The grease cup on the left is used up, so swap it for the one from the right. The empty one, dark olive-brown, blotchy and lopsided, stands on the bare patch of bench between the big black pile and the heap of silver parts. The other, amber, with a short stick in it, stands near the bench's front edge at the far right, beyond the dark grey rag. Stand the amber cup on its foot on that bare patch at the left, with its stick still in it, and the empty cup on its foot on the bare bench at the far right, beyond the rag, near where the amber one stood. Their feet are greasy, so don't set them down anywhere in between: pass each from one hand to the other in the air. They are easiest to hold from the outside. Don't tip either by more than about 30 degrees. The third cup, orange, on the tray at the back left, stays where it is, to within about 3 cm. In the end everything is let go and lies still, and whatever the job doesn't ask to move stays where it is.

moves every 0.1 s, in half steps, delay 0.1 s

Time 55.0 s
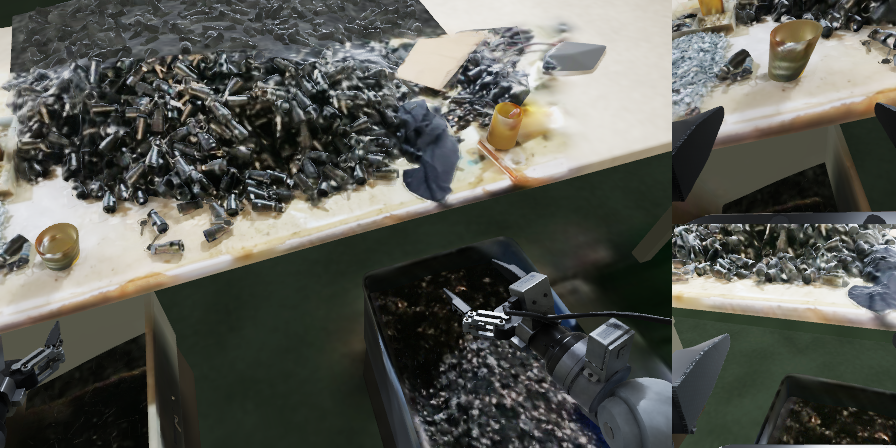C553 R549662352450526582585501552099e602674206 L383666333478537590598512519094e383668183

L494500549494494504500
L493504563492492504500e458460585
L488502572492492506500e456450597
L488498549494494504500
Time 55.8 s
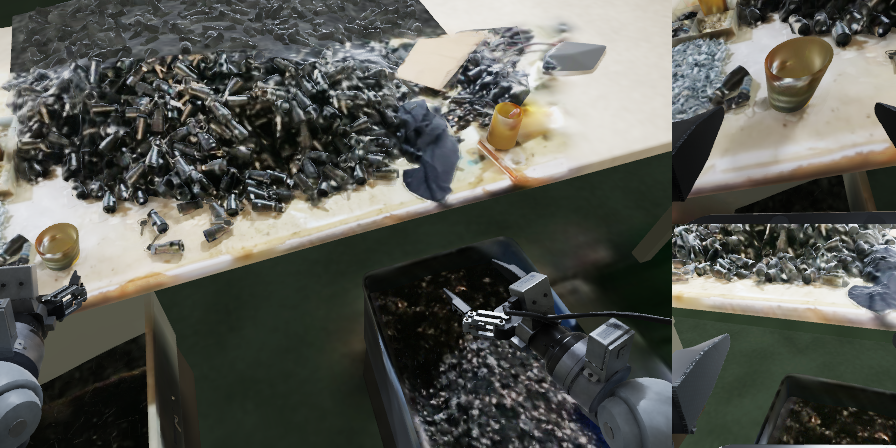C553 R549662352450526582585501552099e602674206 L382666355469544584595519525094e371656212

L494502530
L494502517e491476520
L494502513496498501500e488466517
L492500512
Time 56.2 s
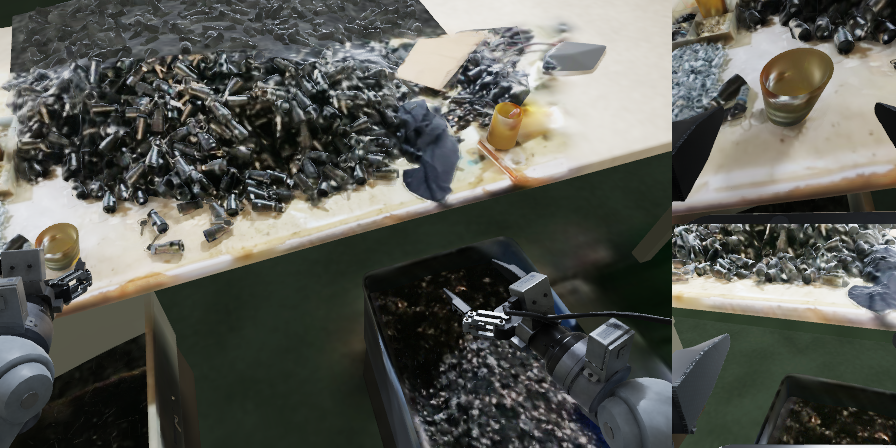C553 R549662352450526582585501552099e602674206 L381667360467545583594520526094e370653219

L495500515497498501500
L496504513
L495500515499496502500e491468520
L495502515e487460521
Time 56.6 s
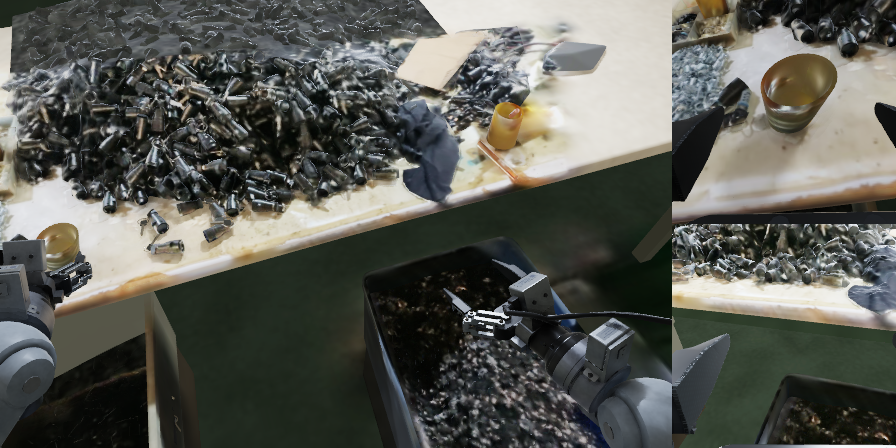C553 R549662352450526582585501552099e602674206 L381667363466546582594521527094e370650223

L493498508
L494500500
hold
hold
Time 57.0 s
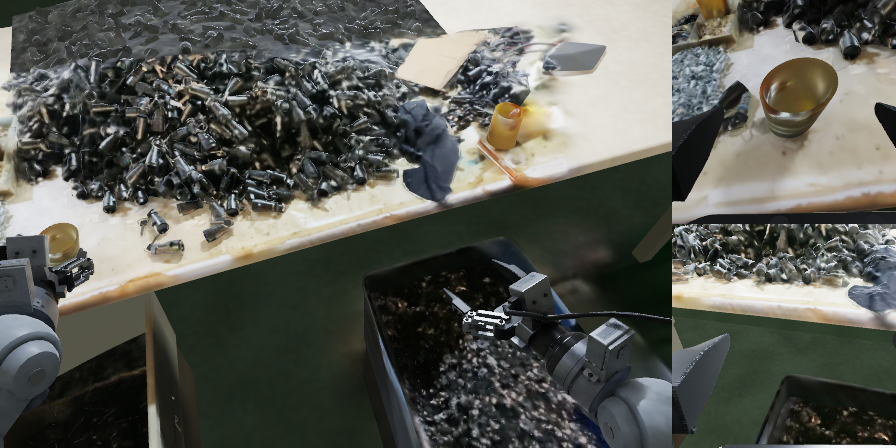C553 R549662352450526582585501552099e602674206 L381666364465546582594522528094e368646224

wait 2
L495510509
L492520518
L487536532e499484521
L485542539e499480527
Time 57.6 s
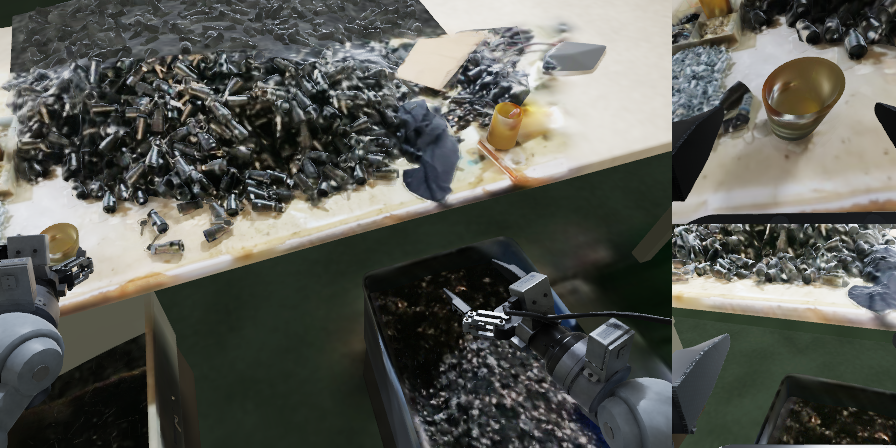C553 R549662352450526582585501552099e602674206 L379669367464545582593522528094e369646226

L482536534497500501500
L486528529
L489520526
L490516522e498480518
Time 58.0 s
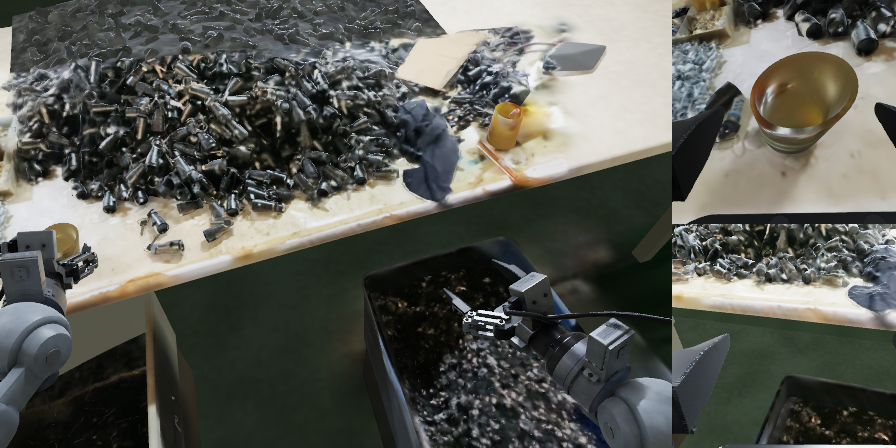C553 R549662352450526582585501552099e602674206 L376675373464546581593523528094e369644230

L494514519e497474516
L495508515
L497508509
L501506511
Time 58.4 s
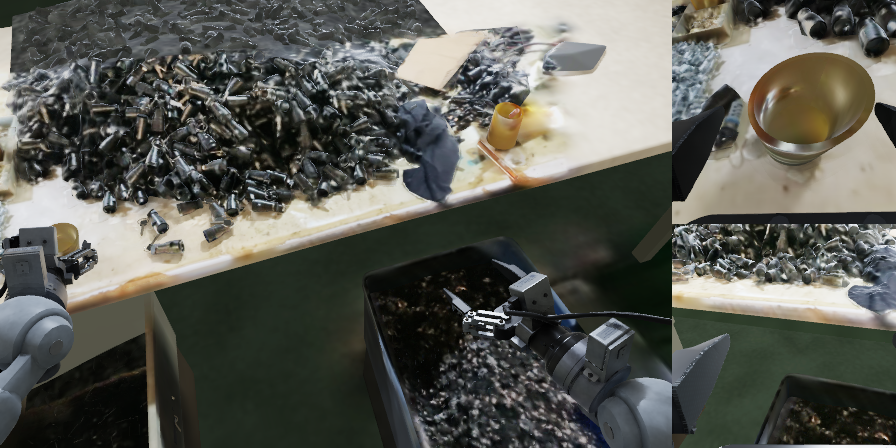C553 R549662352450526582585501552099e602674206 L374678376464546581593523529094e369641233

L500508513
L497508514e498480512
L498508512e496476511
L497502508500502500460
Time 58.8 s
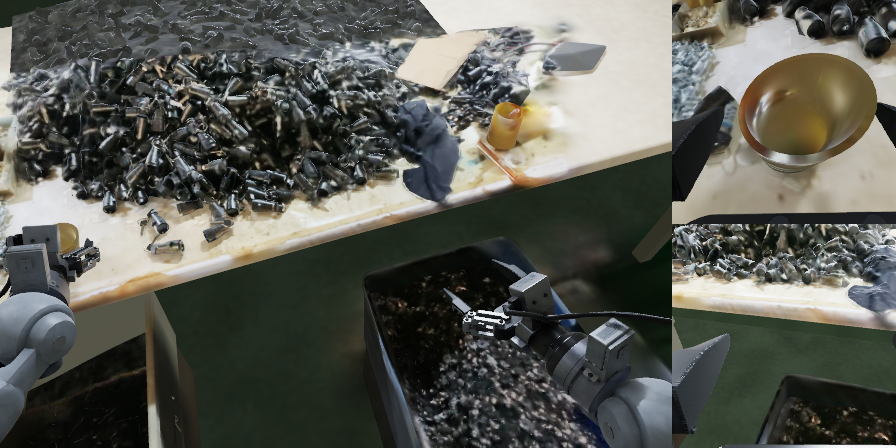C553 R549662352450526582585501552099e602674206 L374679378464546581593523528094e369640234

L501502503498502499460
L504502501498502499460
L504500501500500500460
L504500501500500500460
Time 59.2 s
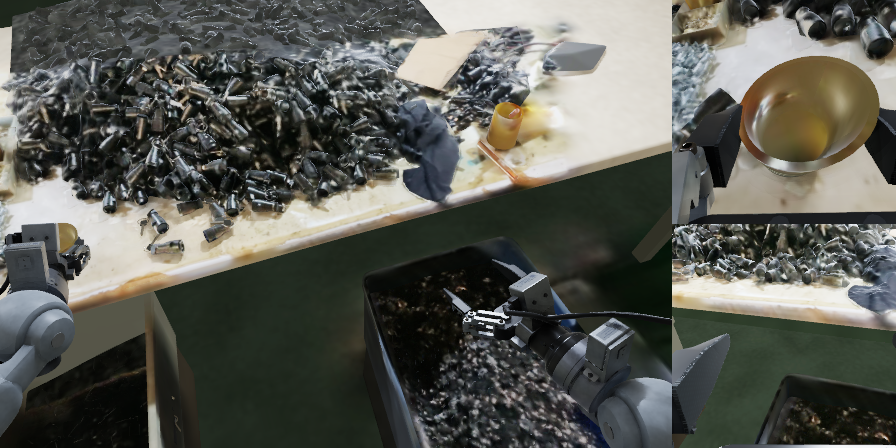C553 R549662352450526582585501552099e602674206 L373679379464546581593523528067e369639235

L502500501500500500460
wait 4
L500490500
L501480498
L504460495
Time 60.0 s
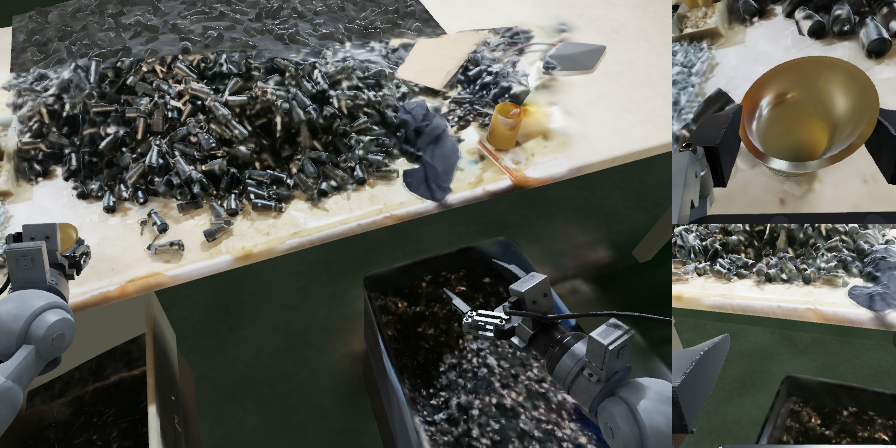C553 R549662352450526582585501552099e602674206 L374679379464547581593523528067e369638235

L503442492
L502444494e489466494
L501458496e491466497
L501478498
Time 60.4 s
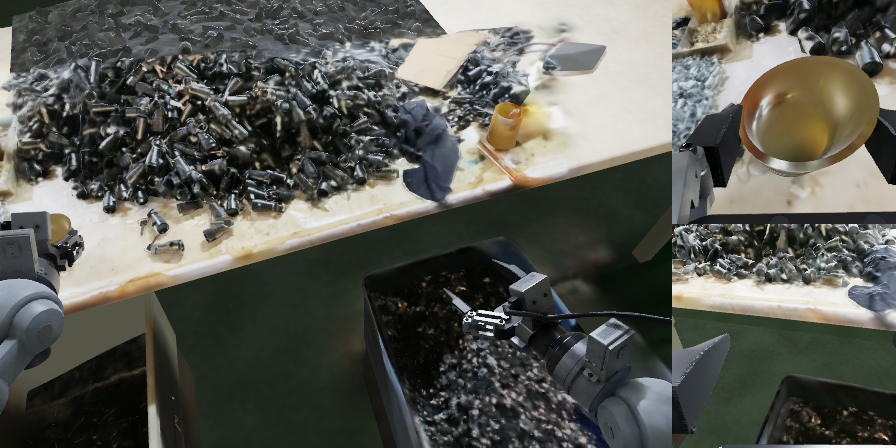C553 R549662352450526582585501552099e602674206 L374670378465547581593522528067e368634235

L501492498
hold
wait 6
L510496497500506500490
L519492494500512500490
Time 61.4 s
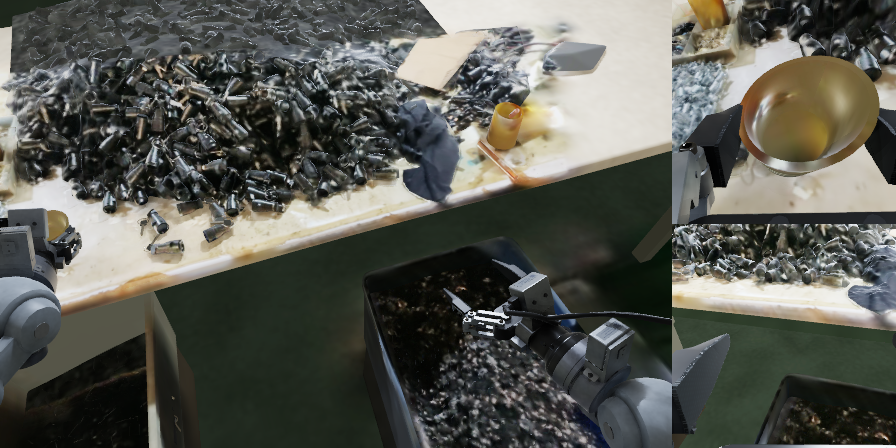C553 R549662352450526582585501552099e603674206 L375668377465546581593523528067e367632234

Re529472495 L540484488500522500490
Re537462496 L558478484500530500490
R499506497 L567476483501534498490e486464461
L573478483501538498490e487464464
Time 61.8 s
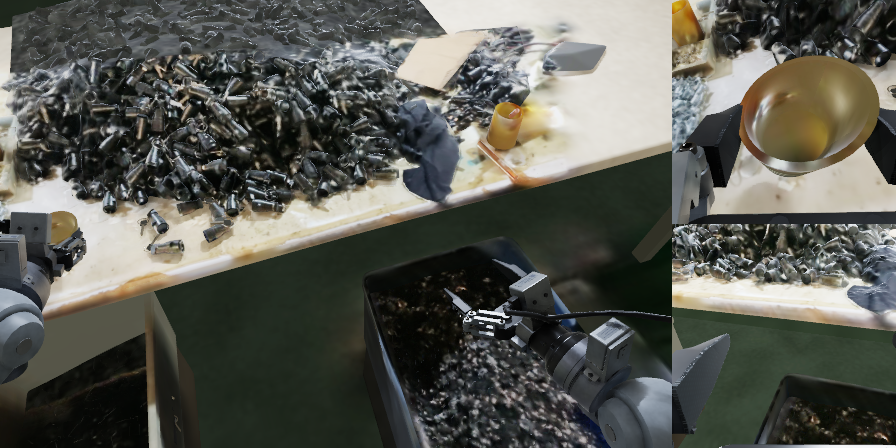C553 R549662352450526582585501552099e606670206 L383665374478547586597523512067e365629228

Re532466498 L546484488500524500490
R484498503500494500500e549456512 L546488490500524500490
R469504504499488497500 L565488488500536500490
R451498513503480497500 L565488488500536500490
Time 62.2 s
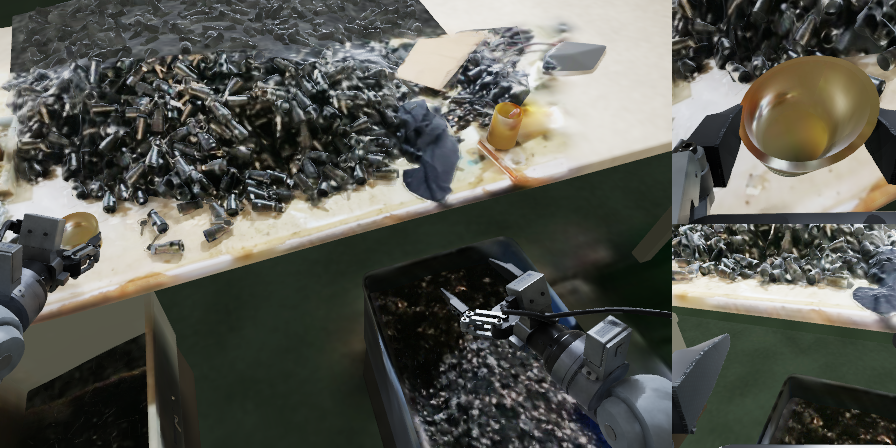C553 R547662352447526581584500554099e611666208 L394662372497547588597523491067e363625223

R435494516503474497500e560462571 L562488491501534498490
R453498514503482497500e554458558 L544494494501524498490
R453500514503482497500 L533494496500520500490
R437500517501476498500 L544496496500526500490e499484504
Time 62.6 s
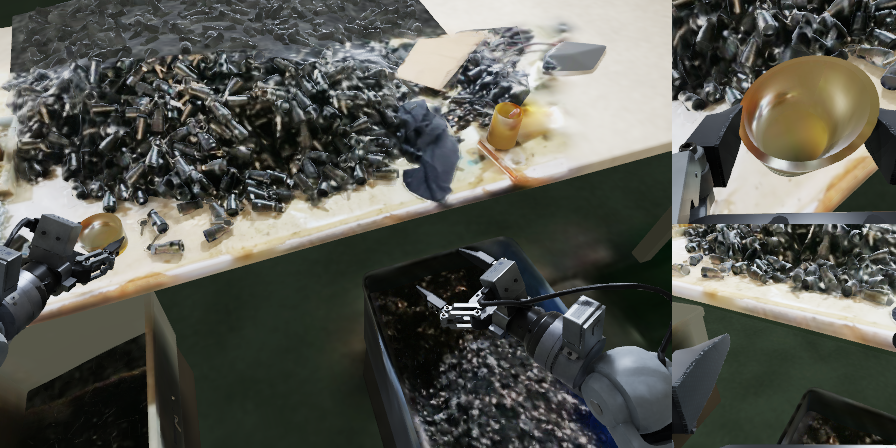C553 R536662354436526573574496567099e619661219 L405660370516547587593523470067e362623221

R437496517503476499500 L542494495500526500490e501484504
R439496517503476497500 L539496496500526500490
R435498518503474497500e536452594 L545494498501528498490
R441496518503478499500e529450590 L541496497500524500490
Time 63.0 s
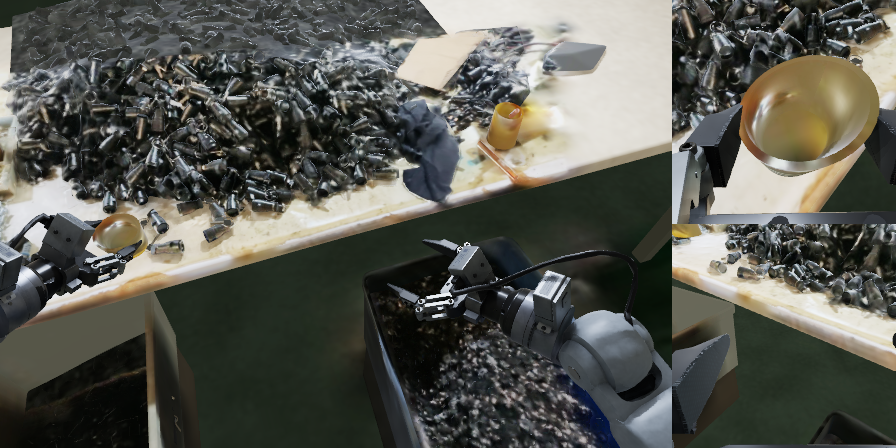C553 R522661357424526560561493579099e625657235 L414659369533546582585523453067e363620222

R441502518501478498500 L540498499500524500490
R435500518503474499500 L547498497498528499490
R443500519503478497500 L540498499498526499490
R444504521503478497500 L538496500500526500490
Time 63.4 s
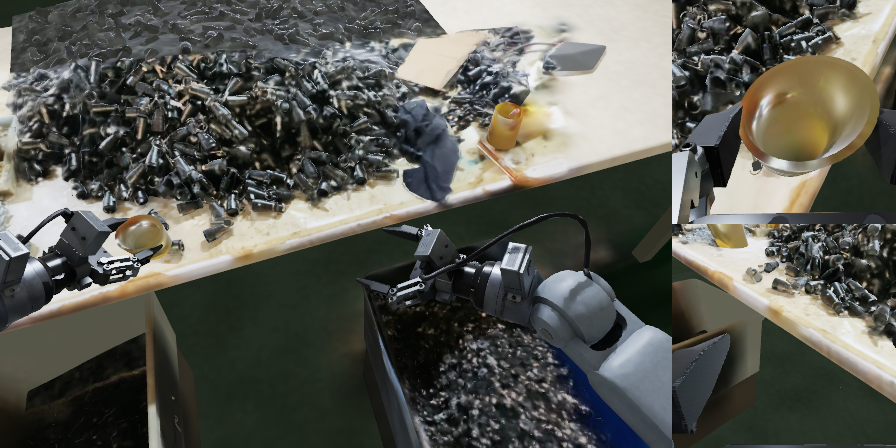C553 R507660360414527544543489590099e627649256 L425658368549547573573523436067e363620227

R436498521504474499500 L540498499500526500490
R445498524503478499500 L539498498500524500490
R444498523502480501500 L539500498500526500490e510512533
R439496524504478501500 L542500500500528500490e512514538
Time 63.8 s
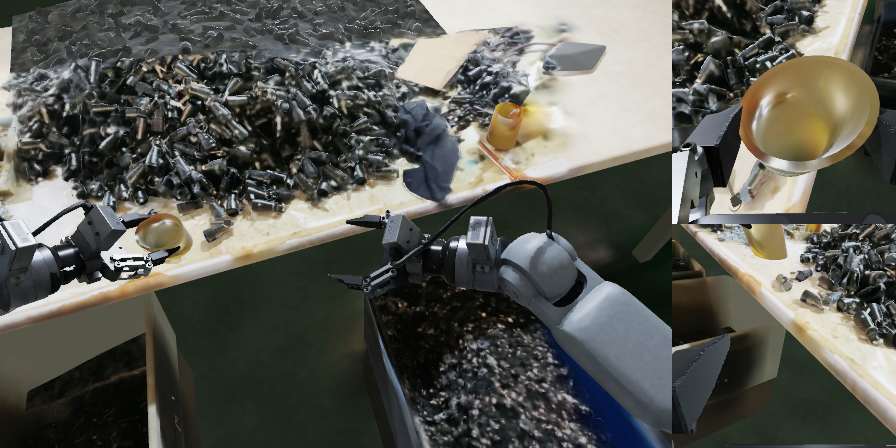C553 R495660361408527529526486595099e622651271 L433658368561547564562523425067e365619232

R445496524504480501500 L538498500501524498490
R447496526504480501500 L538498500501524498490
R440498526504478501500 L540500499500526500490
R447496526504480501500 L538500500500524500490
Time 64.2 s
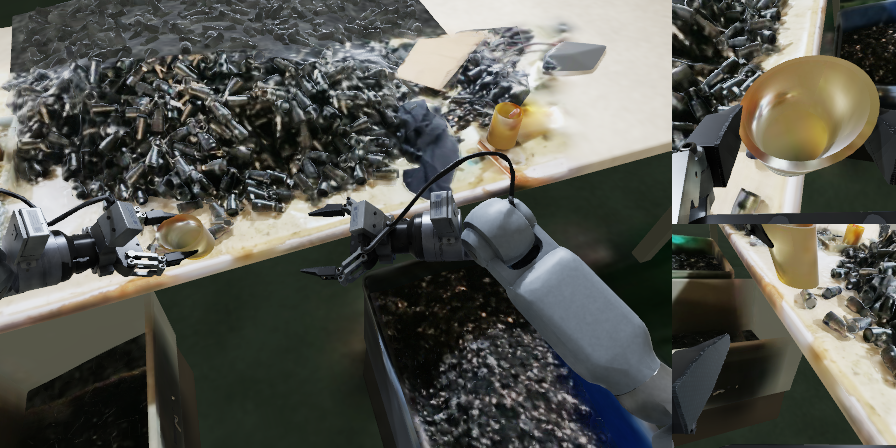C553 R482659364405528513508482598099e609658285 L442658367572546551546523414067e368621240

R457496526502484501500 L529500501498520499490
R464498524501488503500 L523502501498518499490
R471500522501490503500 L521500501500516500490
R479504518501492503500 L515500499500512500490
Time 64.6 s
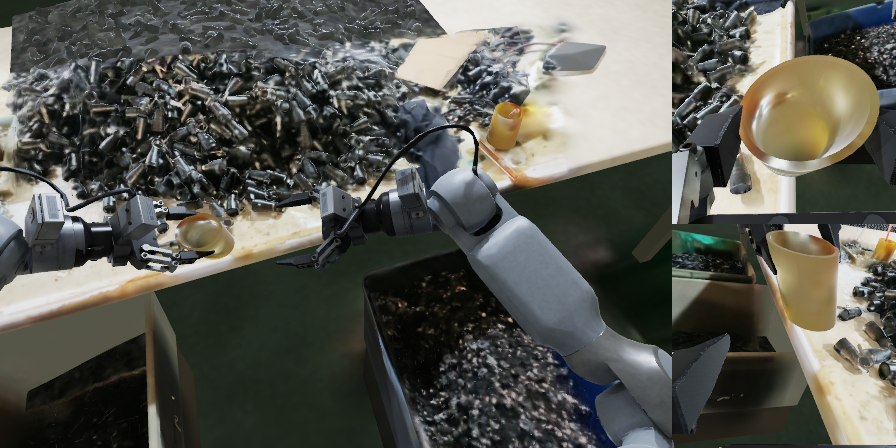C553 R471658366404528500494480598099e597659297 L449658367579546540533522408067e371621248

R485500518501494503500 L513500498500510500490
R496502513 L507500498500506500490
R498502512499500502500 L507500498500504500490
R496504511501498503500 L509500499500506500490
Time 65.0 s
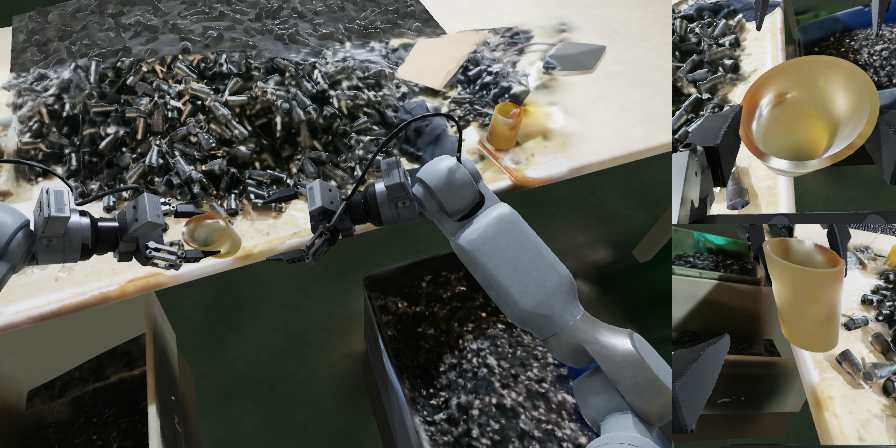C553 R468658368404528494488479597099e591659302 L451658367581546536529523407067e373621251

R492502512 L511500498500508500490
R494502513499498502500 L510502497500508500490
R494502511499496502500 L507502498499506502490
R497500514 L505502497
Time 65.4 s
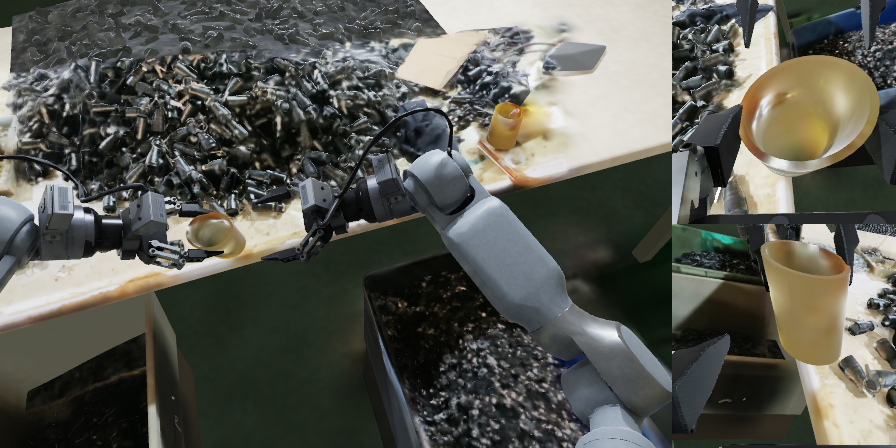C553 R465658368405529490484478596099e588658304 L453658367582546533525523406067e374621253

R504502512 L503500497e503510505
R508502509 L501500496e503512503
R508502509 L503498497
R508502509 L503500497
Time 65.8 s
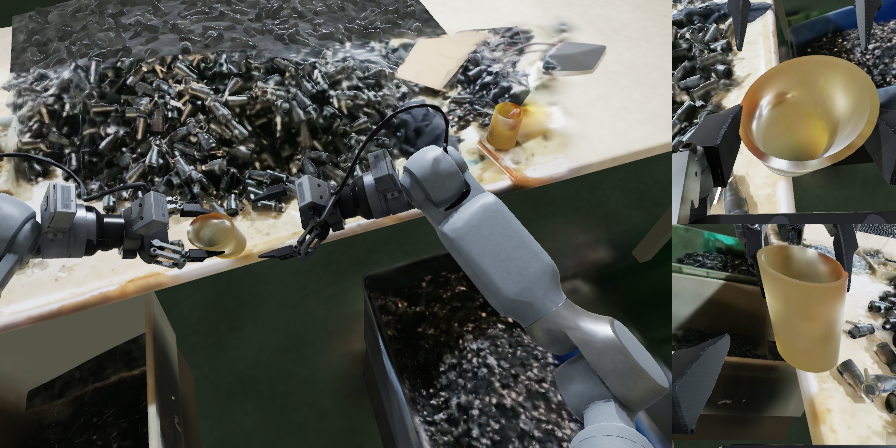C553 R464658368405529490483478596099e586658305 L453658367582547532524523406067e375622254

R508504507 L503500497
R507504504
R503504503
hold
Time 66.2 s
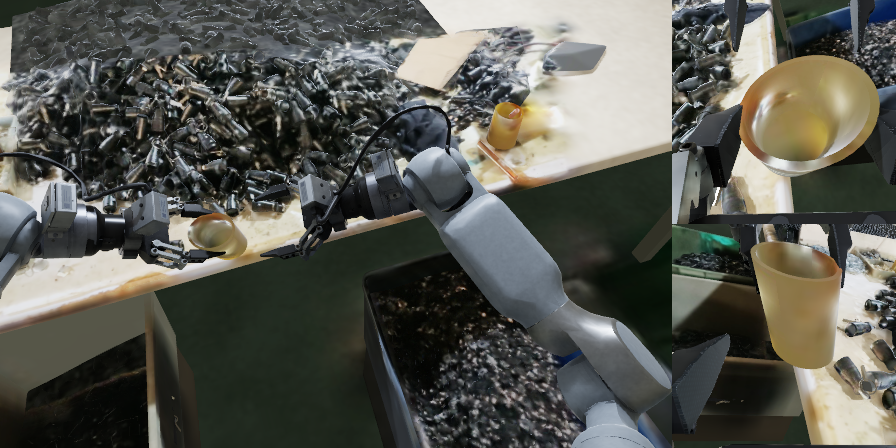C553 R464658369404528491484478596099e587658305 L454658367582547532523523406067e375622254

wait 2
R492508499
R482514498
R464522494
R456524493
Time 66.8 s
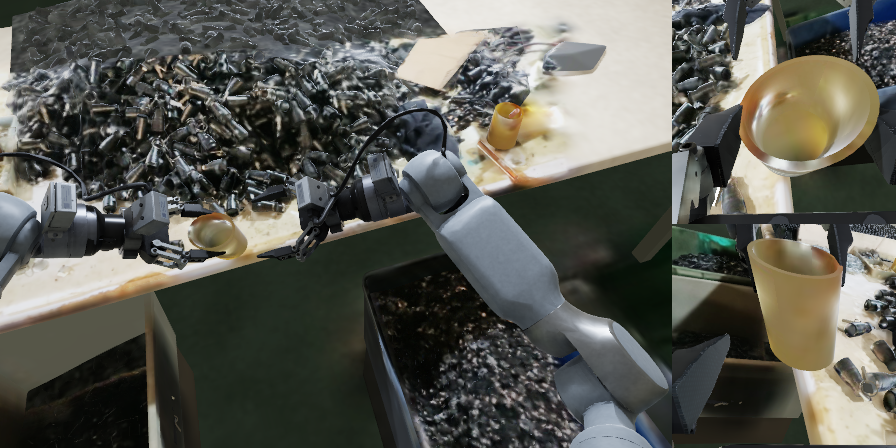C553 R462659369404527491485478596099e586659305 L454658367582547532523523405067e375622254

R462522493
R470516496
R473512497
R476508496
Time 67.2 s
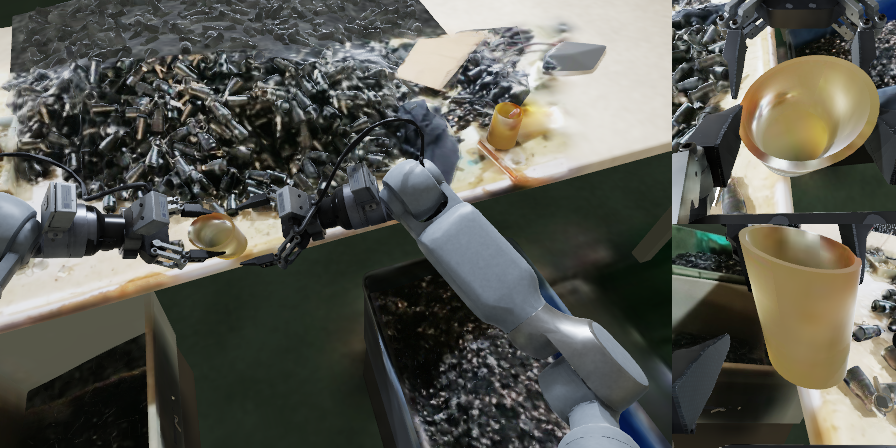C553 R455663368404527491485478596099e581661306 L454658367582547532523523405067e375622254

R480506497
R484504499
R490502499
R489500501
